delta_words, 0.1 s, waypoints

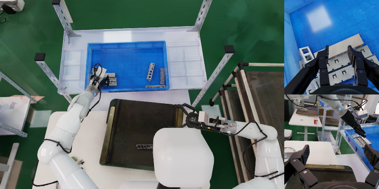R 125 824 332, -97 9 23, 21 -18 96, 99. L -252 974 683, 10 55 83, 92 28 -29, 37. Camera 1363, -1 88 48, 100 1 0

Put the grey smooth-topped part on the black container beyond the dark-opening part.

L left 2 down 34 away 6 cw 1 open 23
